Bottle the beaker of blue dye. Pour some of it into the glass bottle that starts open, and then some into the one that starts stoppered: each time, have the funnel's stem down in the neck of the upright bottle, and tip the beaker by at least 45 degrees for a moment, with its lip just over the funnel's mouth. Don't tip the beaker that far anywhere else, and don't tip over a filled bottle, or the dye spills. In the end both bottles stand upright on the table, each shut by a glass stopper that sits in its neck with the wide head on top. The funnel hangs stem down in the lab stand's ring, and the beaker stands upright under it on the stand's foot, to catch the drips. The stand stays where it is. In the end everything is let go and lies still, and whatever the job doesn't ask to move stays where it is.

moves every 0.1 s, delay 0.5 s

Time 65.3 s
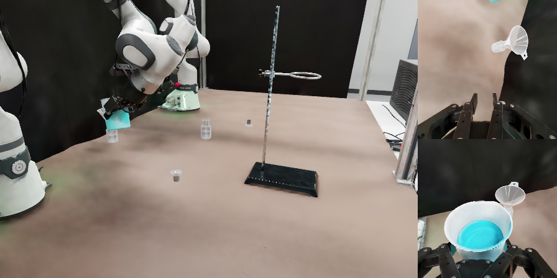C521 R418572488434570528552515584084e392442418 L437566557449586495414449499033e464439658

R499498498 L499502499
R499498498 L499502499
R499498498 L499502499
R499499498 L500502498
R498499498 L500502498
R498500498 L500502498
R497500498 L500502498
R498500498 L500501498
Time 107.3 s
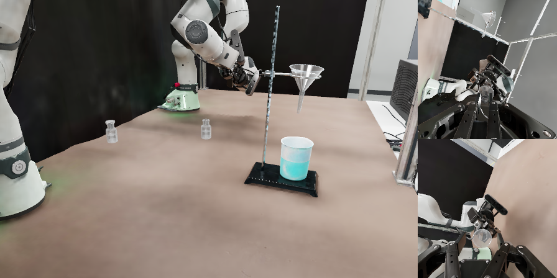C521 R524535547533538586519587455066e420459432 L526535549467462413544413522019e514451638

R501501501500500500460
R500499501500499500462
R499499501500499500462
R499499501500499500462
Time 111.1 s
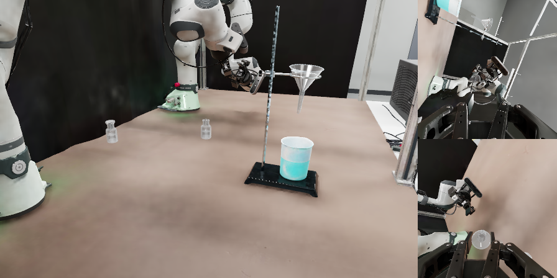C521 R518542540519572567526562426038e415457434 L534538571467463413544413521049e518453646

R483533497476491503490
R485534497476491503490
R486535498476491504490
R487535498476490504490
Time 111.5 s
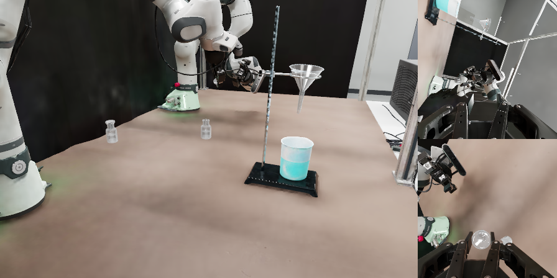C521 R511551537511586550531545416038e414457437 L535538572467463413544412521049e518453647

R491532498478491503490
R494529499479492502490
R497527500485494502490
R498525500491496501490
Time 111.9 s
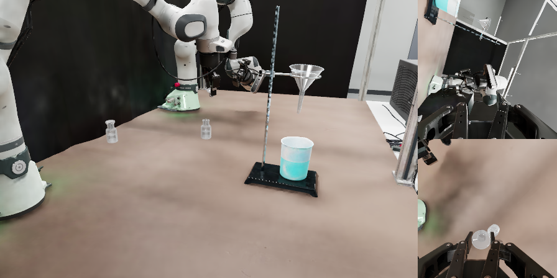C521 R504560534505596528539524411038e413460442 L535537572467462414544413521049e518453647

R499524500495498501490
R499523497497499501490
R501519498
R501516500
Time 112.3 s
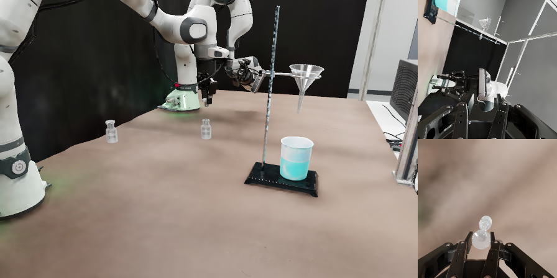C521 R500570533501600506546505411038e415466450 L535537572467462414544413521049e518453647

R501513500
R500511500
R500507500
R500505500
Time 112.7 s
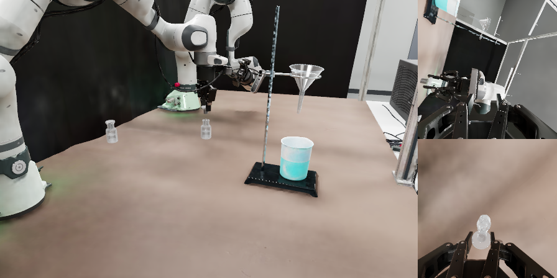C521 R499577533500600501548501412038e417471453 L535537572467462414544413521049e518453647

R500503500
hold
hold
hold
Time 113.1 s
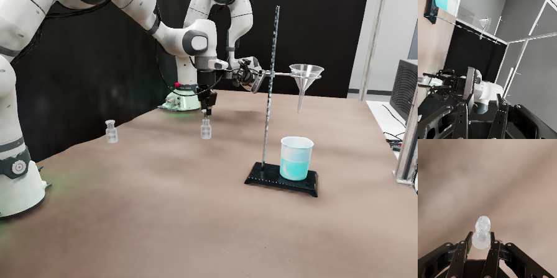C521 R499581533500600501548501412038e418472454 L535537572466462414544413521049e519454646

hold
hold
hold
hold
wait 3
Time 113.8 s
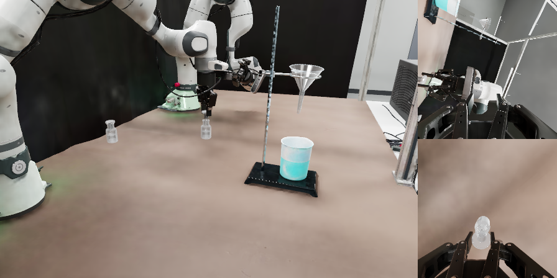C521 R499582533500600500548500412038e418473454 L535537572466462414544413521049e519454646

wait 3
R499502500
R499505501
R499507501
R500508501
R500508502
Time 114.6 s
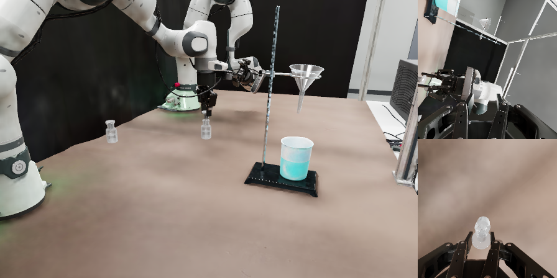C521 R500582533500600500548500412038e418473455 L535537572466462414544413521049e519454646

R500508502
R500506502
R500504502
R500501502
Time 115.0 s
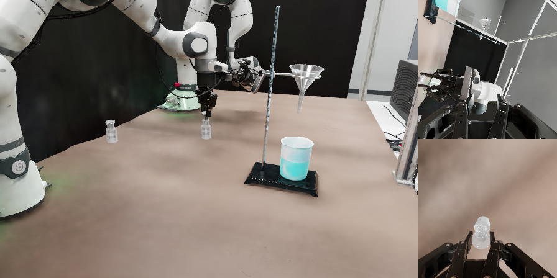C521 R499583533500600499548499412038e418473455 L535537572466462414544413521049e519454646

R500500502
R500500502
R500500502
hold
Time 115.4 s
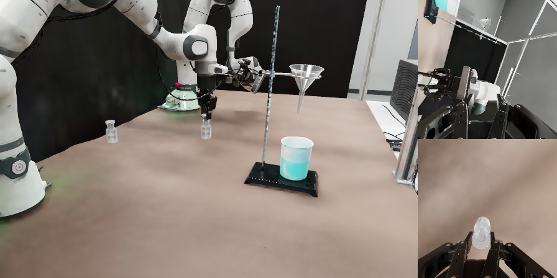C521 R499585533500600499548499413038e418474456 L535537572466462414544413521049e519454646

hold
hold
hold
hold
hold
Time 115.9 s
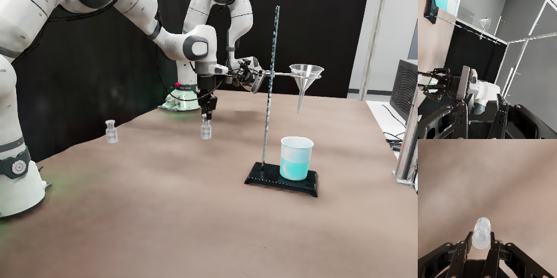C521 R500585533500600499548499413038e418475456 L535537572466462414544413521049e519454646

hold
hold
hold
R499503499
R499506499
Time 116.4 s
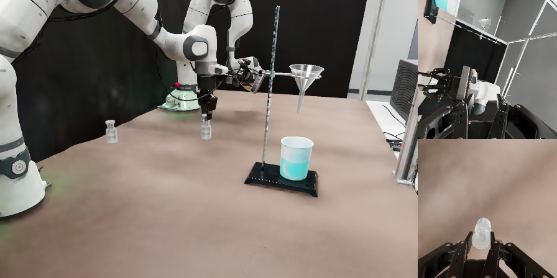C521 R500585533500600500548500412038e418475456 L535537572466462414544413521049e519454646

R499508499
R499509499
R499508499
R499506499
R499503499
hold
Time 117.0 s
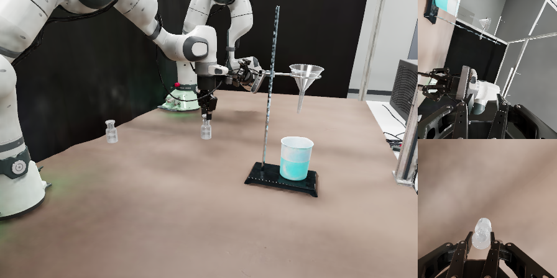C521 R500586533500600500548500412038e419475456 L535537572466462414544413521049e519454646

hold
hold
R499499499500500500528
R499499499500500500528
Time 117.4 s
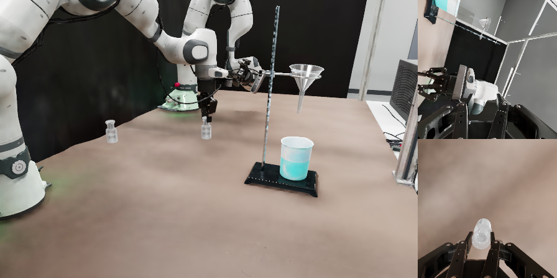C521 R500589533500600500548500412038e419476456 L535537572466462414544413521049e519454646

R499499499500500500528
R499500499500500500520
R498500499500500500506
R498500499
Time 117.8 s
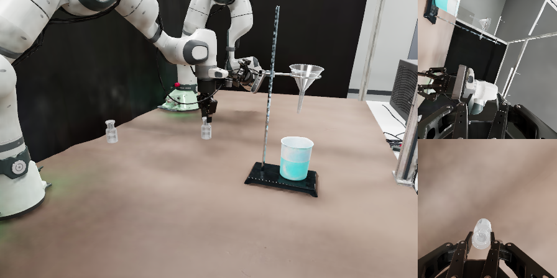C521 R500589533500600500548500412038e419476457 L535537572466462414544413521049e519454646

R498499499
R499499499
R499498499
R499498499
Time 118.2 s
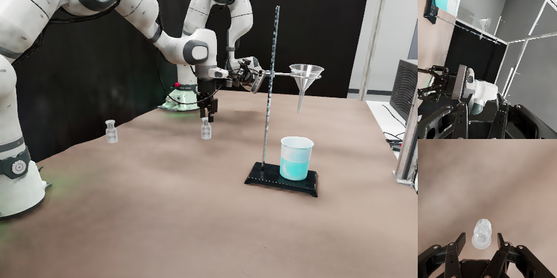C521 R500589534500600500548500412066e419476457 L535537572466462414544413521049e519454646

R499498499
R499498499
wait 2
R499495500
R500491500
R500481500
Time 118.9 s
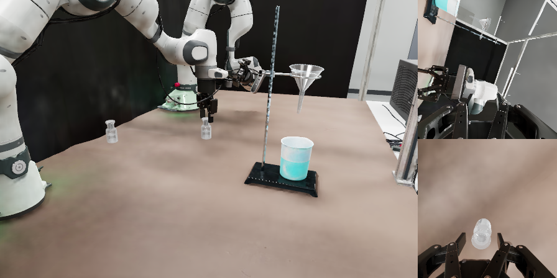C521 R500589533500600500548500412066e419476456 L535537572466462414544413521049e519454646

R499472500
R498470499
R498470498
R499478498
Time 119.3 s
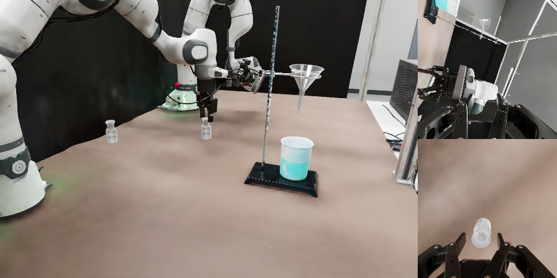C521 R499588533500600500548500412066e419475456 L535537572466462414544413521049e519454646

R499486498
R500494498
R500499498
R501501498
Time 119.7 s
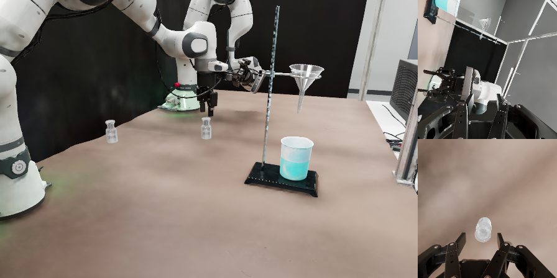C521 R500581534501600502548501412066e417473455 L535537572466462414544413521049e519454646

R501501498
R501501498
R501501498
R502501499
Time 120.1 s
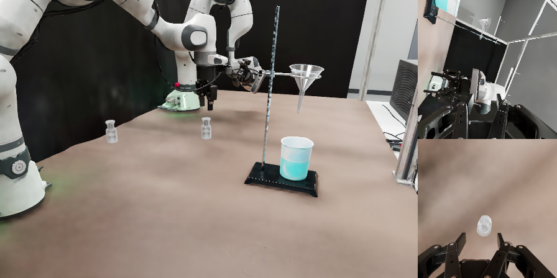C521 R499576534500600502548502412066e416470453 L535537572466462414544413521049e519454646

R502500500
R503500501
R503500502
R503501502
R503502502
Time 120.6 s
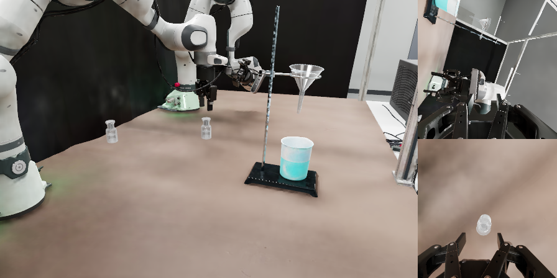C521 R499576533500600501548501412066e416470453 L535537572466462414544413521049e519454646

R503502501
R502503501
R502502501
R501502500
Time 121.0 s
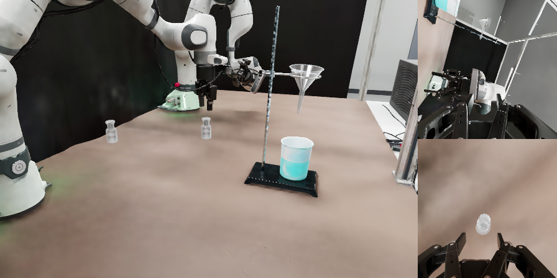C521 R499576533500600500548501412066e416470453 L535537572466462414544413521049e519454646

hold
hold
hold
hold
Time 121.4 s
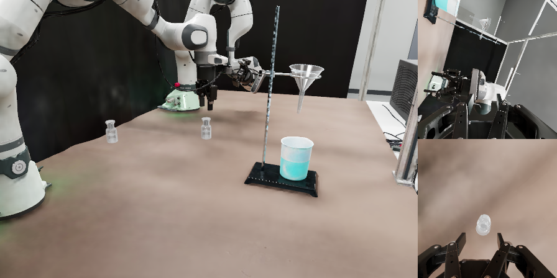C521 R499576533500600500548500412066e416471454 L535537572466462414544413521049e519454646

hold
hold
hold
hold
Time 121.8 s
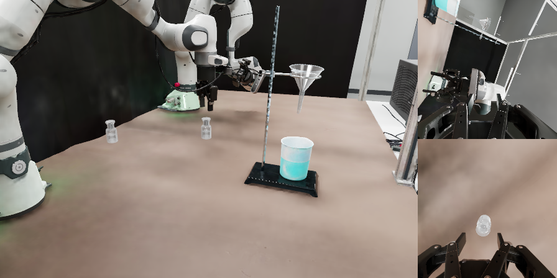C521 R499577533500600500548500412066e417471454 L535537572467462414544413521049e519454646

hold
hold
hold
hold
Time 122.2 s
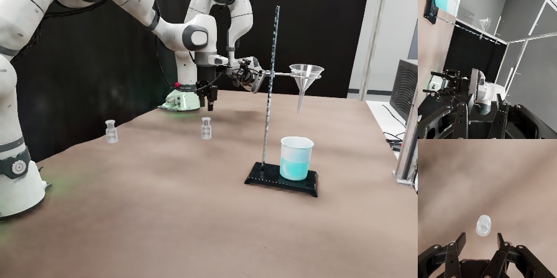C521 R499577533500600500548500412066e417471454 L535537572467462414544413521049e519454646

hold
hold
hold
hold
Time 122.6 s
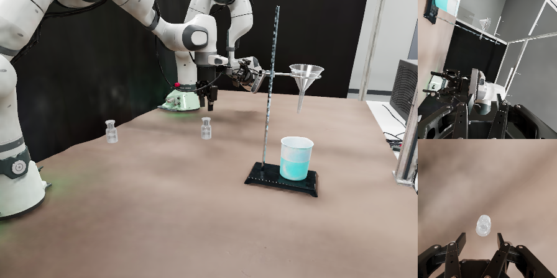C521 R499577533500600500548500412066e417471454 L535537572467462414544413521049e519454646

done
